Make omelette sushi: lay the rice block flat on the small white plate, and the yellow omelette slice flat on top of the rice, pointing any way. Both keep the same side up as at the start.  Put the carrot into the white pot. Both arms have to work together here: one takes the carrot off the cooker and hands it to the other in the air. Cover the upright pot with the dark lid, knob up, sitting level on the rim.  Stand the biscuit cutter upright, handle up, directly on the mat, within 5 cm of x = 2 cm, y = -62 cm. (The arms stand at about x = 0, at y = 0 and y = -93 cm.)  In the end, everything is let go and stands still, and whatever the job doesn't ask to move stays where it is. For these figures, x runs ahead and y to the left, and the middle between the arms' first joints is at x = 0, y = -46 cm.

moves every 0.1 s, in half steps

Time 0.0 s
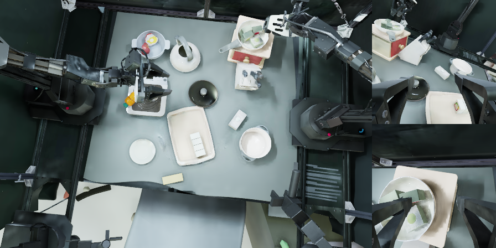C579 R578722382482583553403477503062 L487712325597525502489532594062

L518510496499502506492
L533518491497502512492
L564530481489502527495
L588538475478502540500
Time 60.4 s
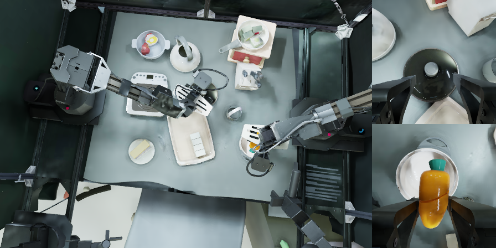C579 R563738283500600505596501471031 L516750328540577549419504559057

R510508495 L497498510
R510506497 L499498508
R512508497 L497498508
R510506497 L497498508
R510506497 L499498506
R512508497 L497498508
R512506497 L499496508
R510506497 L497498508
R510506497 L497498508
R510506497 L497498506
R512508497 L497498508
R510506495 L497498506
R510504497 L499498506
R510504497 L499498506
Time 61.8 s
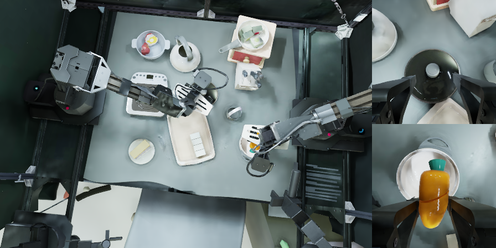C579 R564738283500600505596501471031 L515749329539577550419504558057

R508506497 L498498504
R508504497
R508504497
R508504497
R508504497
R514518503 L507506509
R521530506 L514514519
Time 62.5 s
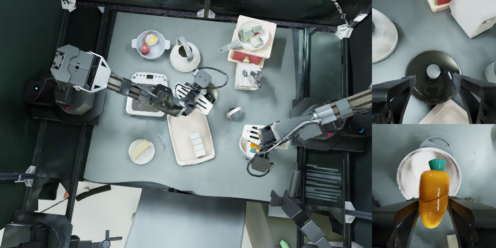C579 R564740283501600505596501472031 L516750330539577550418504558057

R519552506 L517522524
R510568503 L518528522
R508576501 L513528513
R506574503 L513526507
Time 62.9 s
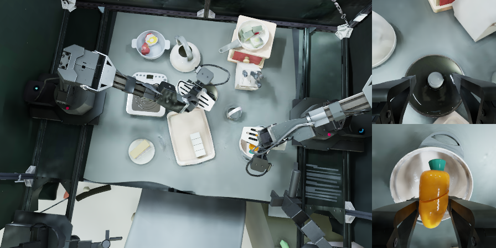C579 R565750283501600505596501472031 L518754334539577550418504557057

R506560503 L508524503
R506550503 L508520501
R508530501 L506514501
R508516503 L504508502
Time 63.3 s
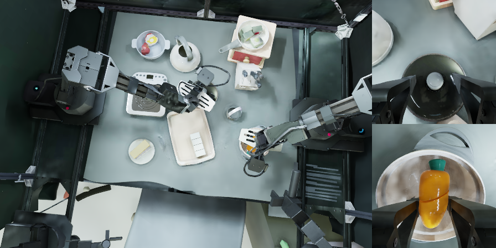C579 R565757283501600505596501472031 L518756334539577550418504558057

R508506503500502498514 L504504500500502498460
R508506503500500498509 L504504498500502500460
R508504503500500498505 L502504498500500500472
R508504503 L498506500500500500491
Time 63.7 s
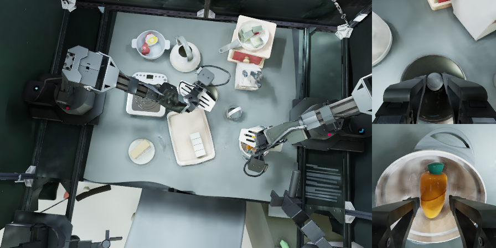C579 R565758283500600505596501472040 L519756334540577550419505558023

R508504503 L500506500500500500493
R508504503 L500506500500500500493
R508504503 L498506500502500502493
R509484505 L498486502
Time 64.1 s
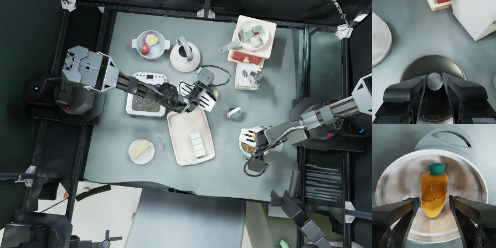C579 R566758283501600505596501472040 L519756334540577550419505558023

R504462504 L498468498
R502422502 L504430496
R496392498 L511394489
R504378518498502502500 L527378471498506496490
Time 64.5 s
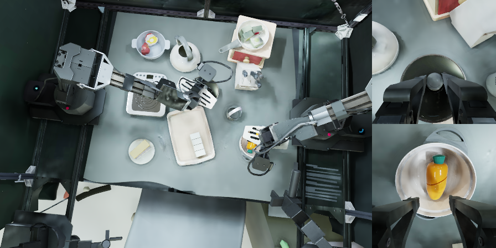C579 R567747284502600505596499472040 L519747334538577551419502558023

R516378541 L539382452500512496490
R527388568494522505500 L557400428499528494490
R533400583491540507500 L571410408501542494490
R538412595489552507500 L576422404501548492490
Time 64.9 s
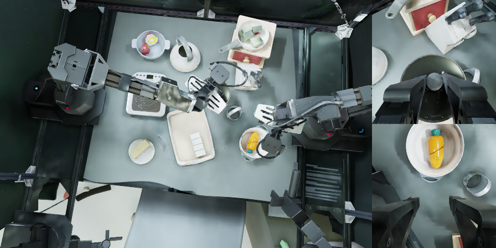C579 R573726297501600502591500458040 L529728324548576544430502572023

R540418596487552509500 L575438406501548492490
R540422592487550509500 L560460423501536494490
R537424589487548509500 L546472439500524496490
R527442570490534505500 L526486463500512498490
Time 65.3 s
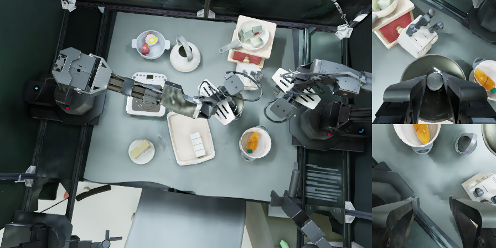C579 R581714314495600496573500432040 L538721314557574534445503584023

R519454550494522505500 L514494478
R506474523496508502500 L506496483
R499486508 L506498483
R494492503 L504500483
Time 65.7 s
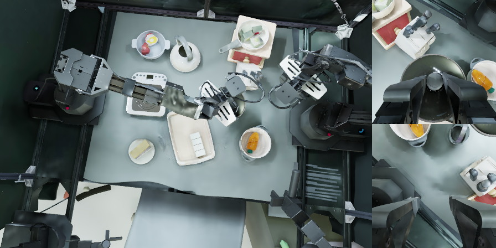C579 R584710318494600494569500427040 L538720313558574534446503584023

R494492501 L504498483
R492492501 L505498485
R492494501 L505500485
R494494501 L505498485
R494494501 L505500485
R492494501 L504500483
R494494501 L505498485
R492494501 L504498483
R494494501 L504500483
R492494501 L504498483
R492494501 L506498483
R492494501 L504500483
R492494501 L504498483
R492494501 L504498483
R492494501 L505498485
R494494501 L504498483
R492494501 L504498483
R492494501 L504498483
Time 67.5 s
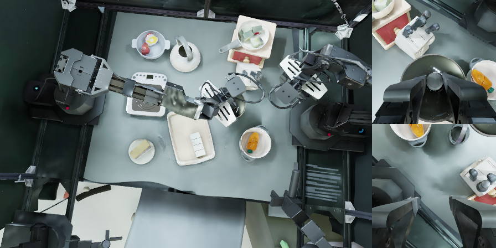C579 R583710318494600494569500427040 L539720313558574534446503584023

R492494503 L505500487
R492494501 L505498491
R492494501 L505500491
R494496501 L503500492
R494494501 L495502470500506500490
R494494501 L489500449500510498490
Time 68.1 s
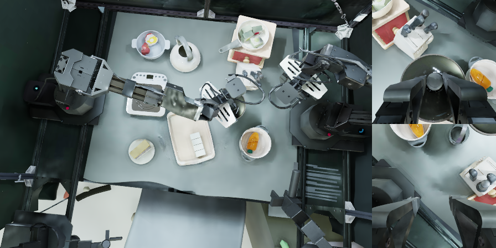C579 R583710318494600494569500427040 L538721311558574533447503585023

R494494501 L483506409502524498490
R494494501 L479506377504538496490
R492494501 L515506370503546494490
R494496501 L549506376503548494490
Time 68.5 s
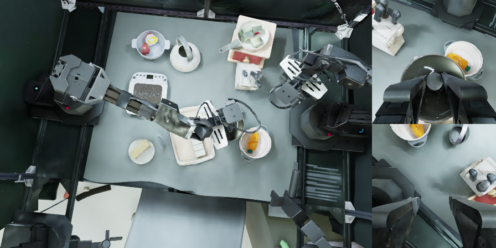C579 R583710318494600494569500427040 L538723291565573521467502595023

R494494501 L594514414504546496490
R494494501 L621516445502546496490
R492494501 L627520467499536494490
R494496501 L627526487497524494490
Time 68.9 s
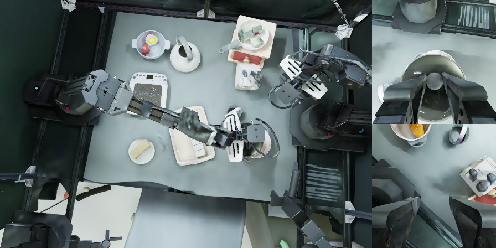C579 R583710318494600494569500427040 L555727281569572506493499600023

R494494501 L592532494496512496490
R492494501 L556534494496504496490
R494496501 L528514495
R492494501 L514500497
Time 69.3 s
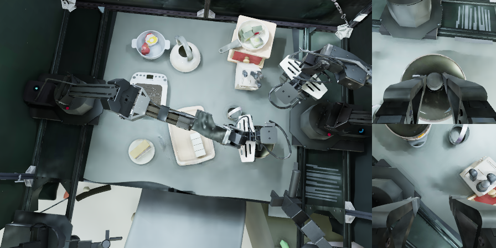C579 R583710318494600494569500427040 L566735280569572502498499600023

R494494501 L508490497
R494496501 L504490498
R494494501 L504488498
R494494501 L504488500
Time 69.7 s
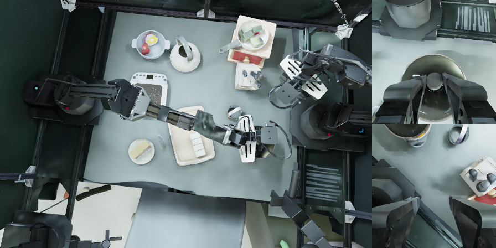C579 R583710318494600494569500427040 L567734280570572501498500600023

R494496501 L504488498
R494496501 L504488500
R494494501 L504488502
R494494501 L504488500
R494496501 L504490498
R494496501 L504486498
R492494501 L504490500
R492494501 L504488500
R492494501 L504488500
R494496501 L504488502
R494494501 L504488502
R494494501 L504490502
R492494501 L504488500
R494494501 L504488502
R494496501 L504488500
R492494501 L504488502
R492494501 L502492502
R494496501 L502492500
R494496501 L502492500
R492494501 L502500500
R492494501 L502504500
R494496501 L500508502
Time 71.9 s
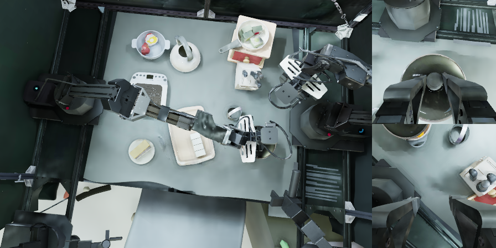C579 R583710318494600494569500427040 L567734279571571501499500600023

R494496501 L500512502
R492494501 L500514504
R492494501 L500514504
R492494501 L500518504
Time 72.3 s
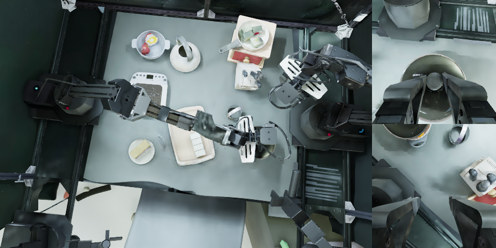C579 R583710318494600494569500427040 L567736279571571501499500600023

R492494501 L499522506
R494494501 L499522506
R494496501 L501520506
R494494501 L501518506
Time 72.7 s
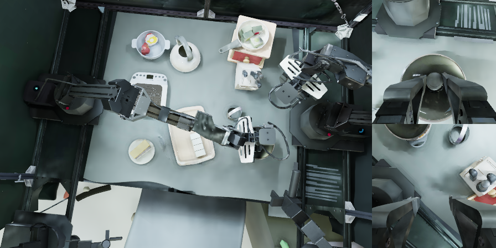C579 R583710318494600494569500427040 L567739279571570501499500600023

R492494501 L499520508
R492494501 L499520508
R494496501 L501522508
R494494501 L501516508
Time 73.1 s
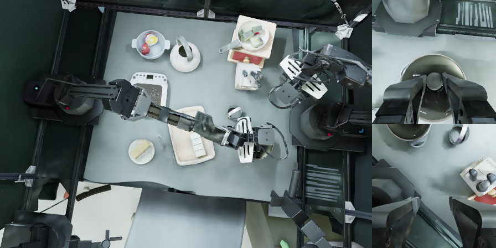C579 R583710318494600494569500427040 L567741279571570501499500600023

R494496501 L501516506
R492494501 L499522506
R494496501 L499516506
R494496499 L500500500500500500490
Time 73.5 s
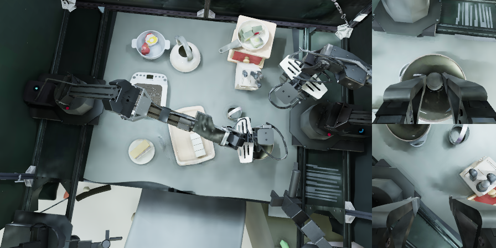C579 R583710318494600494569500427040 L568742279572570500499501600023

R494496501 L500500500
R492494501
R494494501
R494496501
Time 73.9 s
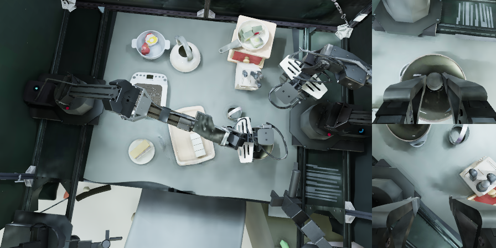C579 R583710318494600494569500427040 L568742279571570501498501600023

R494494501 L500502498500500500524
R492494501 L500504500500500500524
R494494501 L500500498500500498516
R494496501
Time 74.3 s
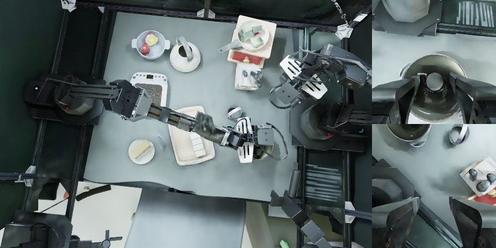C579 R583710318494600494569500427040 L568742279572570501499500600045

R492494501
R494496501
R494496501 L500496498
R492494501 L492476497
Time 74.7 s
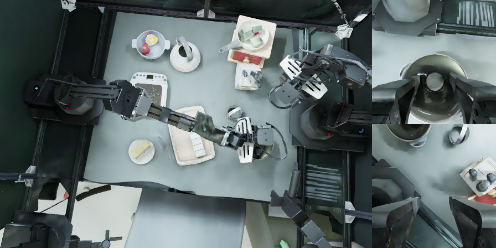C579 R583710318494600494569500427040 L568743280571570501499500600045

R494496501 L482458500
R494496501 L464416500
R492494501 L449380497
R492494501 L437368492
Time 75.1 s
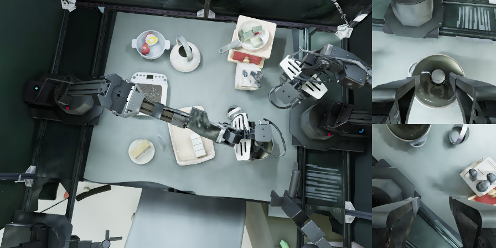C579 R583710318494600494569500427040 L562731281571570502498500600045

R494496501 L429374491
R494496501 L439402490
R492494501 L453426493
R492494501 L474462497
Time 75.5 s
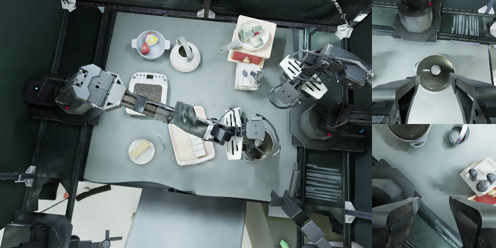C579 R583710318494600494569500427040 L553716280572570501498500600045

R494496501 L485480495
R494494501 L493490495
R494494501 L493492495
R492494501 L493490495
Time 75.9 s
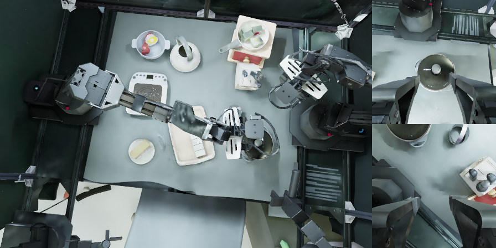C579 R583710318494600494569500427040 L552716281571570501498500600045

R494494501 L495490494
R494496501 L497486492
R494494501 L495490492
R494496499 L497486492
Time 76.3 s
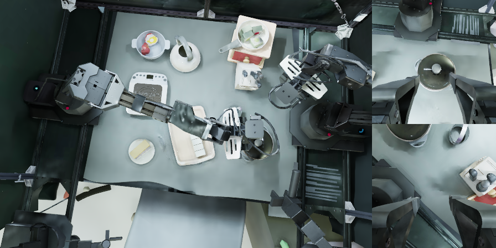C579 R583710318494600494569500427040 L552716281571570502498500600045

R494494501 L497486492
R492494501 L495488492
R494496501 L497488494
R492494501 L497488494
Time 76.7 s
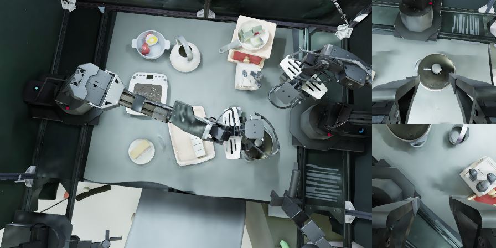C579 R583710318494600494569500427040 L552716281571570502498500600045

R494496501 L495488492
R494496501 L495488494
R494494501 L495490490
R494496501 L497486492
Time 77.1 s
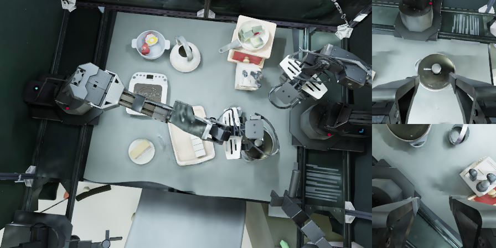C579 R583710318494600494569500427040 L552716281571570502498500600045

R494496501 L497486492
R492494501 L497488494
R494494501 L497488494
R494496501 L497486494
R494496501 L497488494
R492494501 L497488492
R494496499 L497488494
R494494501 L497486492
R492494503 L497488494
R492494501 L495488492
R494496501 L495488492
R494494501 L497488494
R494496501 L497486494
R494496499 L497488492
R494496501 L497488494
R494494501 L495488494
R492494501 L497488494
R494496499 L497486492
done
